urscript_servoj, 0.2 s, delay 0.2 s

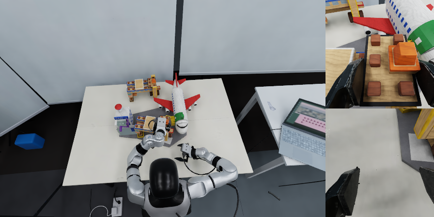R joints -41 -83 65 -15 56 -10 28, 241 -94 75, 28 82 -50, 95 -33 0, 78. L joints -74 21 -30 0 -93 54 73, 395 -21 200, 84 -22 -49, -26 -97 -1, 63. Camera -83 6 1153, 52 -3 -85, -9 -100 -2
servoj([-0.7089, -1.4442, 1.1414, -0.2561, 0.9842, -0.1770, 0.4839]) # right
rq_move(4) # right
servoj([-1.2981, 0.3637, -0.5288, 0.0005, -1.6173, 0.9338, 1.2752]) # left
rq_move(53) # left

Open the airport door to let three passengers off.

rq_move(0) # right
servoj([-1.2596, 0.3597, -0.5567, -0.0062, -1.5680, 0.9105, 1.2359]) # left
rq_move(93) # left
